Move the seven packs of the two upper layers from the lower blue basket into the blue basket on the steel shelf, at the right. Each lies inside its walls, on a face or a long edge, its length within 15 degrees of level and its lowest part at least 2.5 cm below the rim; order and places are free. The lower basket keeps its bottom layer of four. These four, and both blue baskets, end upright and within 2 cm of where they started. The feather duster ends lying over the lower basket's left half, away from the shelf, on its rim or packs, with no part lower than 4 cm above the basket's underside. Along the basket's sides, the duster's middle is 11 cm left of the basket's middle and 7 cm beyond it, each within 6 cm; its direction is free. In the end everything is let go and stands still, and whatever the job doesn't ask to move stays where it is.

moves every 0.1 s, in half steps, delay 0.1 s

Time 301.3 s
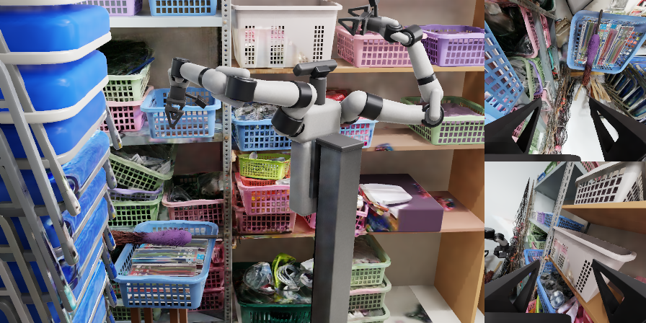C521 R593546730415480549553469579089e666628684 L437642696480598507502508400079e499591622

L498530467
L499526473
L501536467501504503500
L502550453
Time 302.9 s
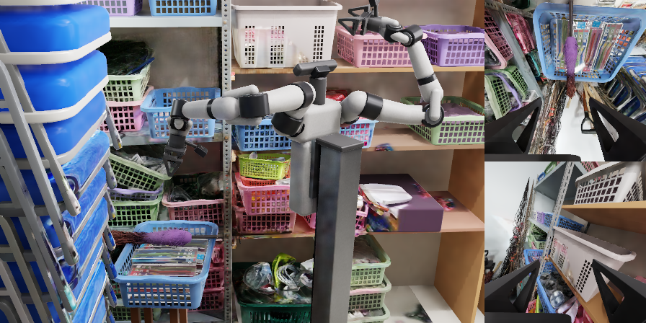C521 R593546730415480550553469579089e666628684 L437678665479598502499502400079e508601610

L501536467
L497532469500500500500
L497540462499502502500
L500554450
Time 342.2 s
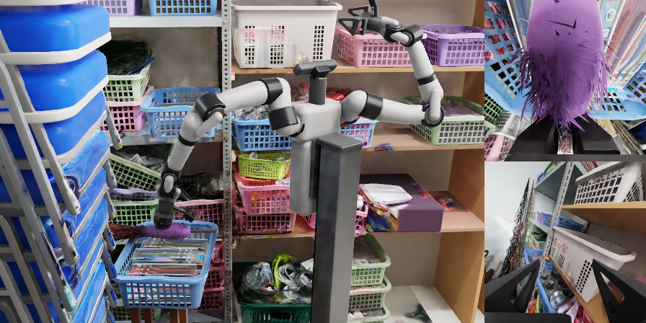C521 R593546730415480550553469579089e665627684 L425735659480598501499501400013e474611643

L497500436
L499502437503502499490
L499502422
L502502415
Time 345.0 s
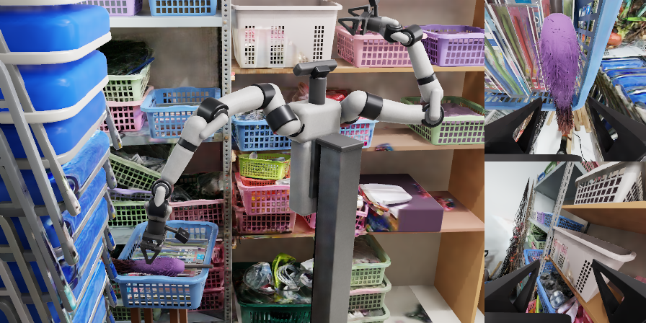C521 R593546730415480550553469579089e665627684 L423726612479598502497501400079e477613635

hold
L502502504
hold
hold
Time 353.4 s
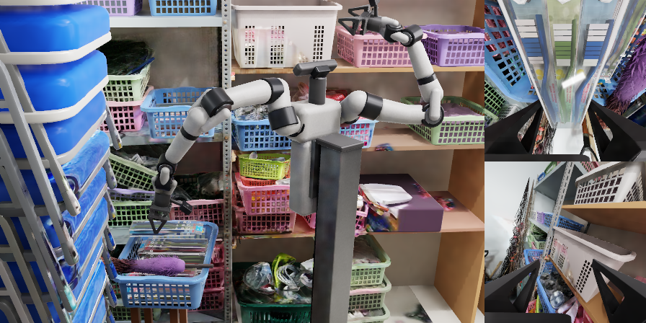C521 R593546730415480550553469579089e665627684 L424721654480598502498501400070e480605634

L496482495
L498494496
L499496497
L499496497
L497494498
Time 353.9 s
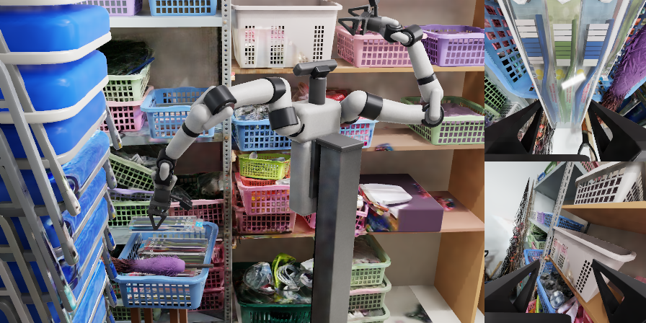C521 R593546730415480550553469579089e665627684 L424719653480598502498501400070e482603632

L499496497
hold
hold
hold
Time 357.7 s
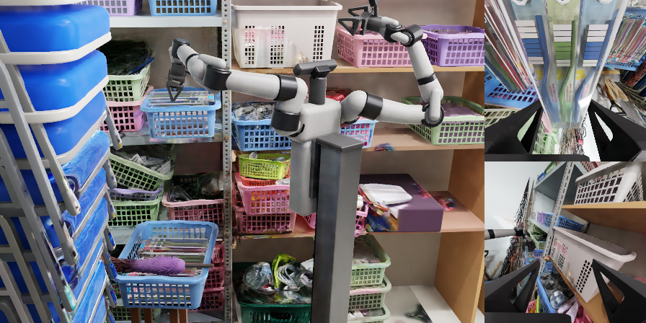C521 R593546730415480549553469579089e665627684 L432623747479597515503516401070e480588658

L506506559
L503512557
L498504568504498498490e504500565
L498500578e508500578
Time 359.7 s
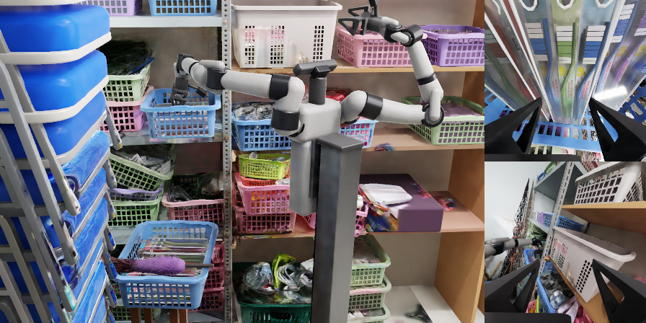C521 R593546730415480550553469579089e665627684 L432646774478597507503508400079e480595687

L503476502506500499500
L503444499510500499500
L501414496512500501500
L497396491513500502500
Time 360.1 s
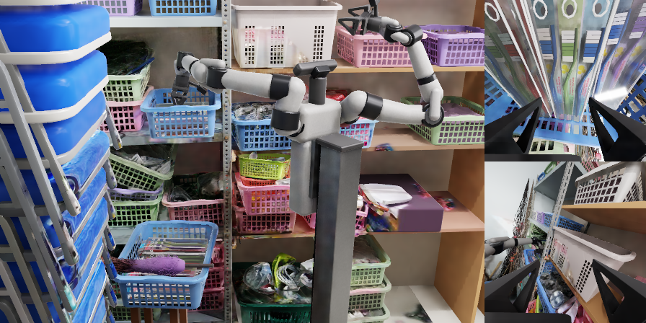C521 R593546730415480550553469579089e665627684 L433638775479597512502513401079e481593686

L499412490512500501500
L495434489509498501500
L494468491
L497492493e509492504
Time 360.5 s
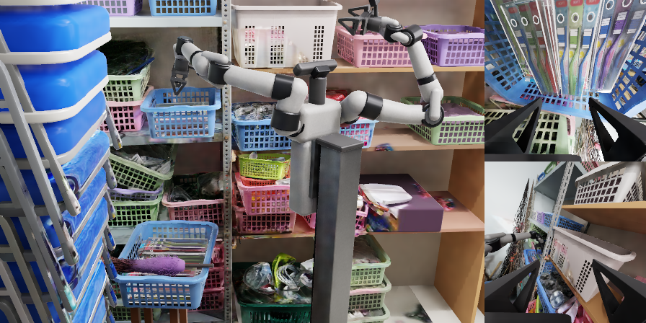C521 R593546730415480550553469579089e665627684 L432624774478596519502520402079e482589684

L499498494e508494506
L498494499
L506496506
L504496505
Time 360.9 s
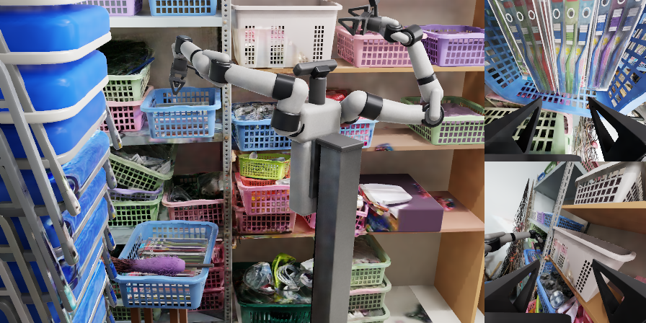C521 R593546730415480550553469579089e665627684 L432625772478596517503518402079e483588684

hold
hold
hold
hold
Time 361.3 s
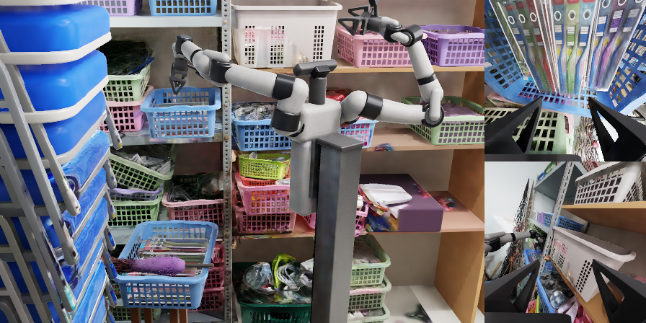C521 R593546730415480550553469579089e665627684 L432624773478596518503519402079e483587682

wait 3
L503500471498502499500
L504502440
L496498430497498501500
L489494426497494501500
L498498427
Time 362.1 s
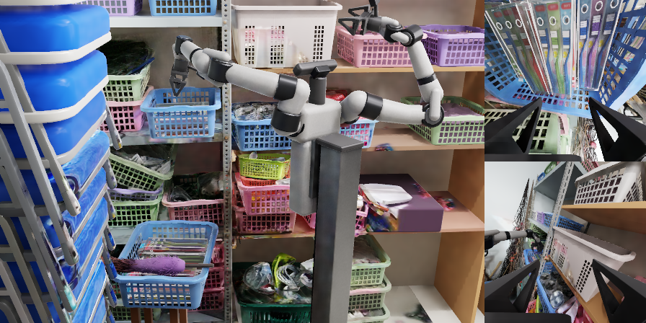C521 R593546730415480550553469579089e665627684 L433624762479596516502517401079e483585673

L502500425497498501500
L496496442
L498496441
L502502432497500501500e520488448
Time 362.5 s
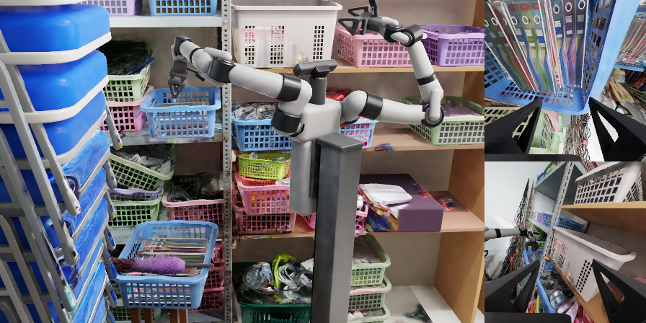C521 R593546730415480550553469579089e665627684 L434624750479597515502516401079e485583661

L502502422e523488443
L498492446499498502500
L502492446
L509502436496500499500
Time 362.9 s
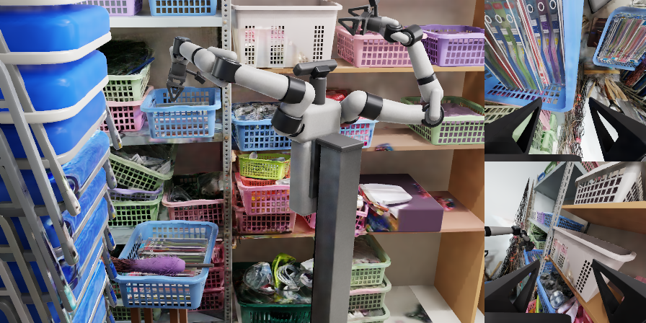C521 R593546730415480549553469579089e665627684 L434624737478597514502515401079e488582651

L506506420
L498502438
L502510439496498499500
L507520432493500500500
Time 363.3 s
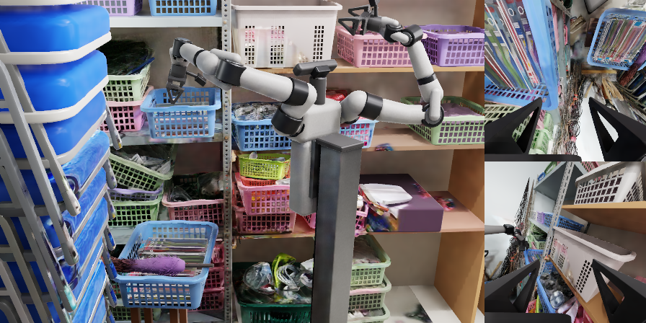C521 R593546730415480549553469579089e665627684 L435625726478597514502514401079e492583642

L506522420493500500500
L500512440
L500528450
L506548448493502500500
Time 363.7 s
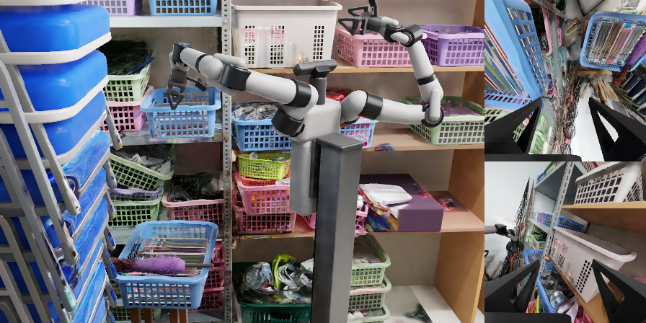C521 R593546730415480549553469579089e665627684 L436628714479597512502512401079e495585633

L506558441494502498500
L499536458
L503540471
L505558472497502501500
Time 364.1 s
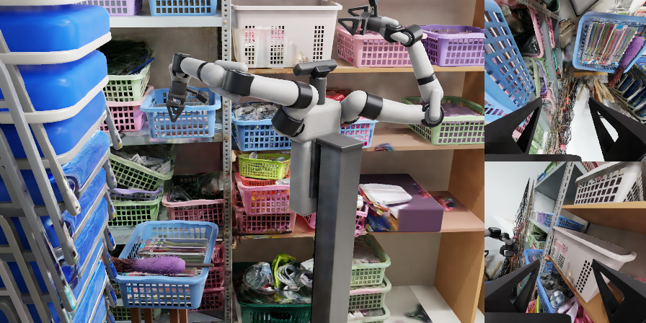C521 R593546730415480549553469579089e665627684 L437637706479597510501510401079e497588628

L508574467
L500550471
L504550476497500501500
L502562475
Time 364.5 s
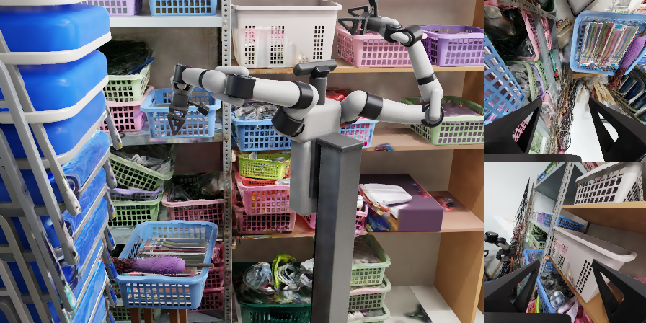C521 R593546730415480549553469579089e665627684 L438648702479597509499509400079e498590625

L505578467494500498500
L503554473
L504552476
L505564475497502501500
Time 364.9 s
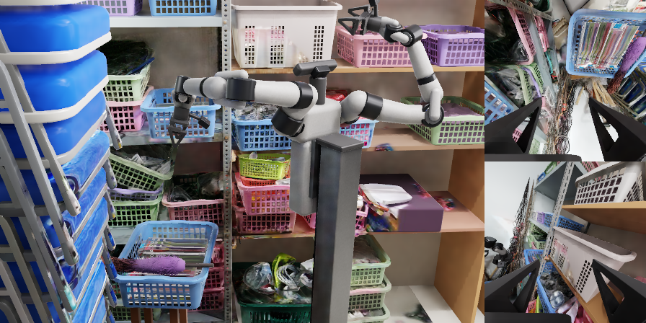C521 R593546730415480549553469579089e665627684 L439659698479597508499508400079e498592623

L506580466
L505556475
L504550476498500499505
L505562475497502501505
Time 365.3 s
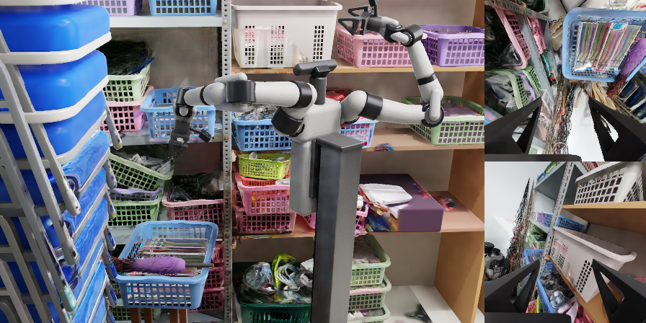C521 R593546730415480549553469579089e665627684 L439670693479597508497507400080e498594622

L509578465
L508556474
L505552479497500498500
L506562477
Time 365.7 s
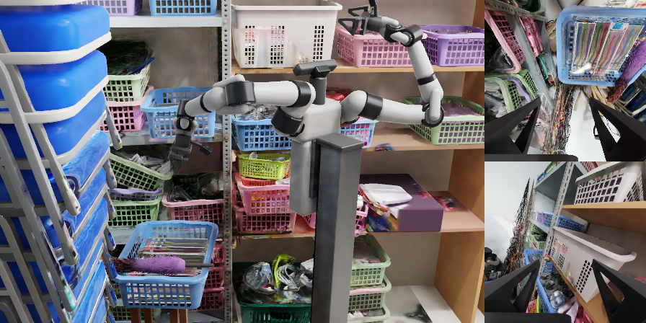C521 R593546730415480549553469579089e665627684 L440682689479598507496506400082e498595622

L509578465494500498500
L508556474
L505552479497502501500
L504562476497504501500
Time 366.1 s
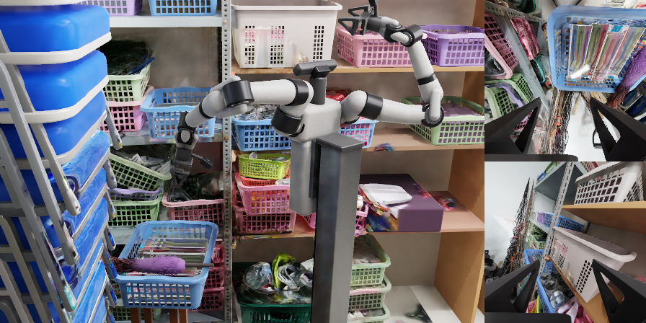C521 R593546730415480549553469579089e665627684 L440693684479598506496505400082e495596624

L511576466494502498500
L506554473e482512505
L504552476494502501505e479514505
L512570465496500499505
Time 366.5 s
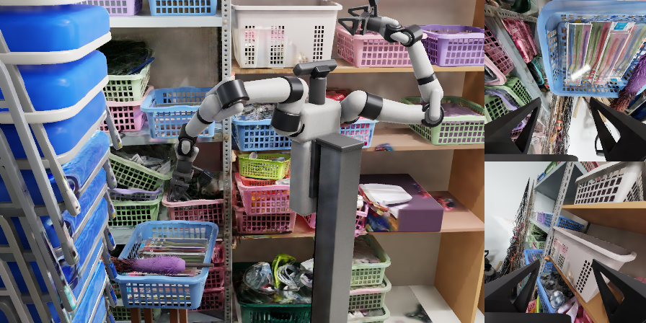C521 R593546730415480549553469579089e665627684 L440703682477597505493504400084e491597627

L523588451493500496500
L512556472
L496550485
L492558487
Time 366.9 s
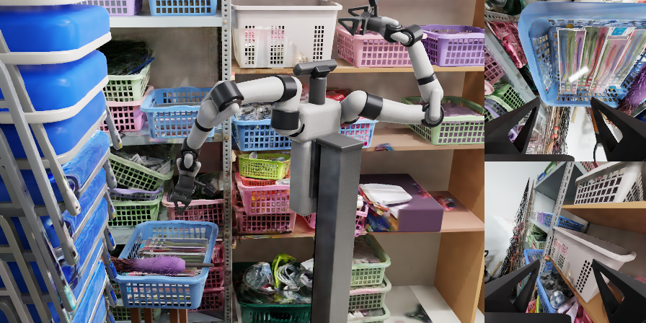C521 R593546730415480550553469579089e665627684 L442716676479598504494503400086e486600631

L497562483
L502552487497502498500
L501536488
L498528492e484518506
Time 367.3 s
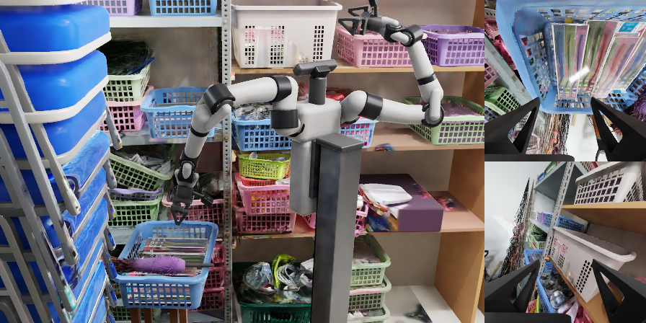C521 R593546730415480550553469579089e665627684 L442726674480598503493501400086e481603637

L493524496e487518506
L497526486
L507526483
L498520492
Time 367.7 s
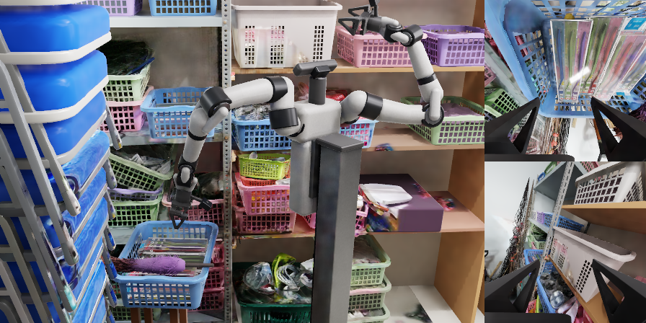C521 R593546730415480550553469579089e665627684 L440730674480598503493502400086e478606639

L498518496
L498518496
L497516498
L498510499
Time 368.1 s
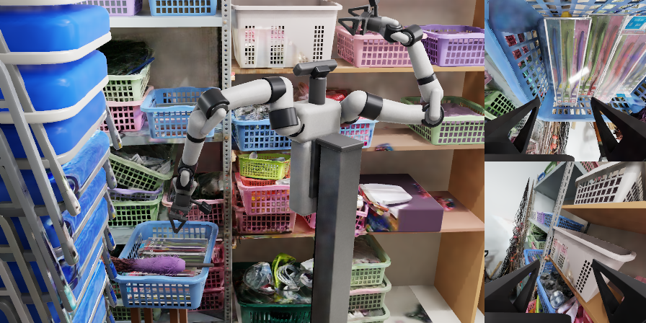C521 R593546730415480550553469579089e665627684 L439733674480598502493501400086e477607640

L501506496
L499502494
L499502494
L499502497
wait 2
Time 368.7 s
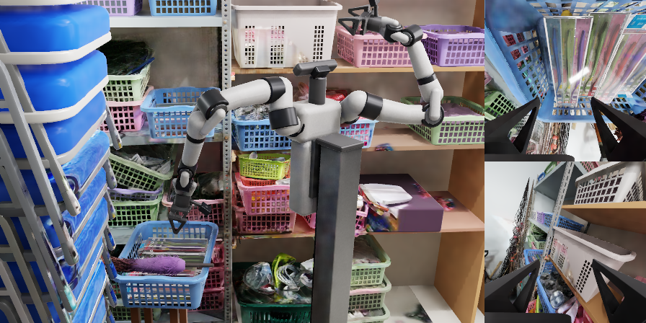C521 R593546730415480550553469579089e665627684 L439734674480598502493501400086e476608641

hold
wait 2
L494524498
L488550497
L491564499
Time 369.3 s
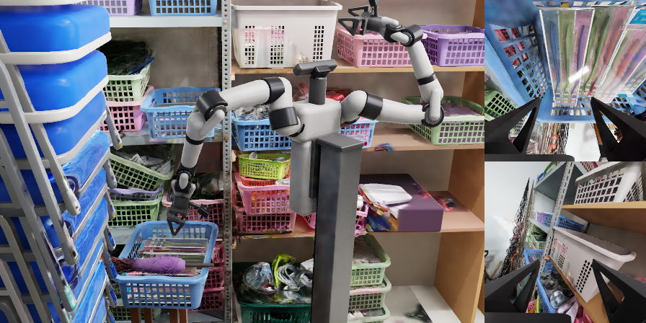C521 R593546730415480550553469579089e665627684 L436738673479598502493501400086e475611643

L496566502
L495554504
L501542503
L501534503
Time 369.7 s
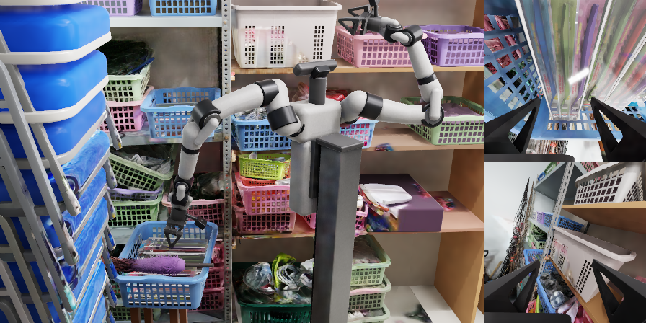C521 R593546730415480550553469579089e665627684 L435749673480598502493500400086e471620649

L496532502
L501520503498500499469
L505508503498500499469
L502502504500500500482
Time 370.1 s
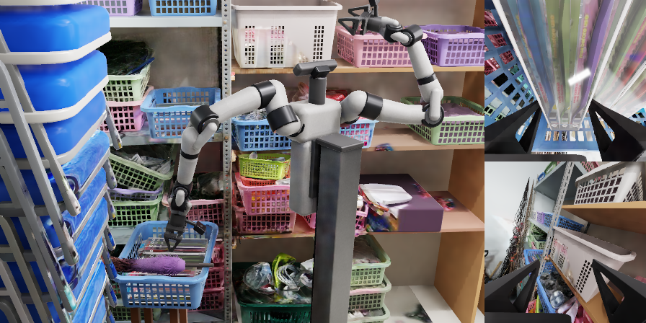C521 R593546730415480550553469579089e665627684 L434752673480598502493500400070e470623652

L503502502501500498485
L503502502501500498485
L503500502500500500485
L500472500
L499444497
L492410497
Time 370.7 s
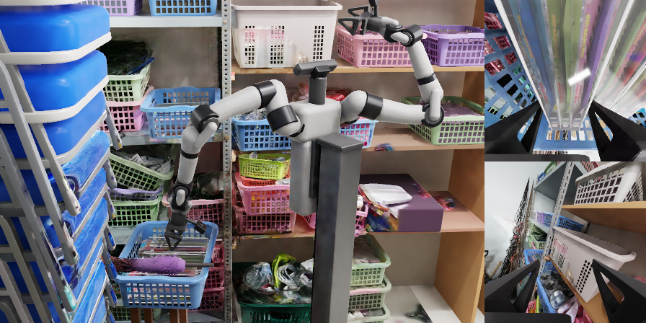C521 R593546730415480550553469579089e665627684 L435749674481598503492501400071e471619649

L487392494
L492388497
L493390500
L494408498
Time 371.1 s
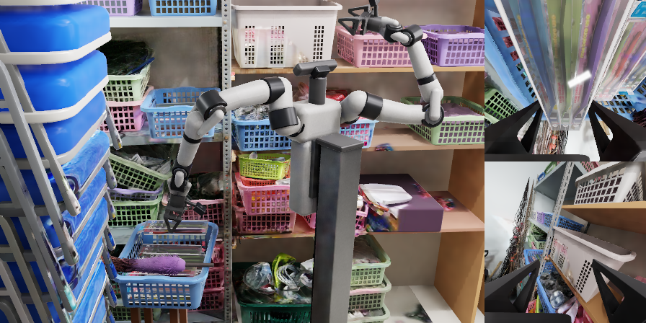C521 R593546730415480550553469579089e665627684 L435728674481598502493501400071e477607640

L493426496
L501460496
L499484497
L502498497
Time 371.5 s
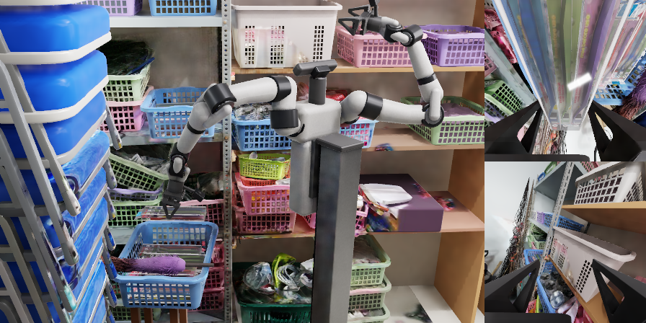C521 R593546730415480550553469579089e665627684 L433719674479598503494501400071e482602635

L504498498
L504498498
L504498498
hold
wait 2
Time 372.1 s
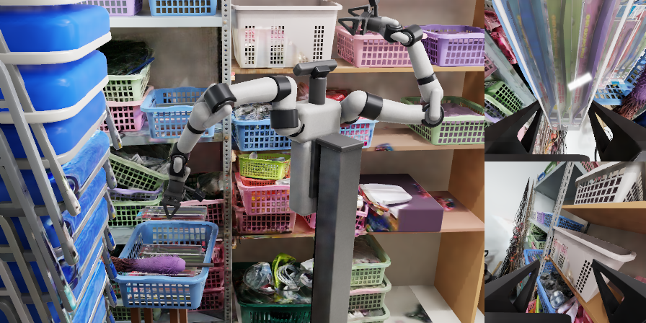C521 R593546730415480550553469579089e665627684 L434719673479598502493501400071e483601634

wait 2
L501464513
L501428527503498499490
L494400542506496502490
L491390549508496503490
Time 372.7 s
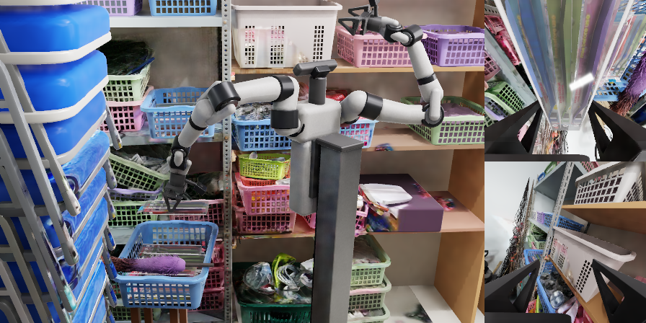C521 R593546730415480550553469579089e665627684 L435708676480598501493500400071e487599630

L495390550506496502490
L498392547506496502490
L497392544506496502490
L499392545507496500490
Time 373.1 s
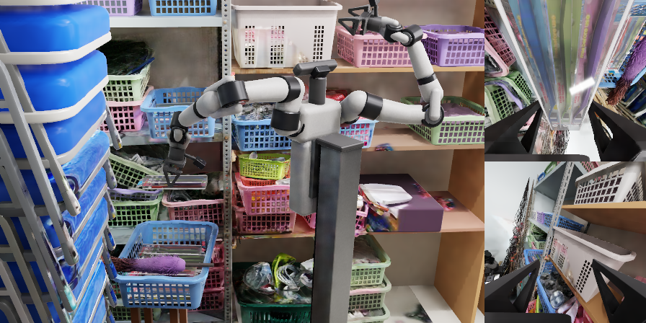C521 R593546730415480550553469579089e665627684 L435686685480598503496502400071e493595625

L499392545506496502490
L500392546506496502490
L502394547506498499490
L500392546504498501490
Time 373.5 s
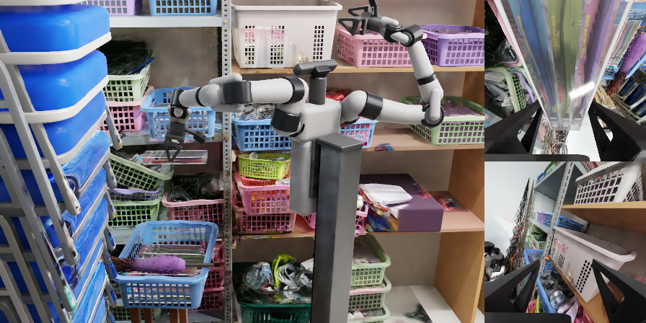C521 R593546730415480550553469579089e665627684 L435665694480598506498506400071e495593623

L499394548504496501490
L499394548504496501490
L500394550504498501490
L499394552506498502490
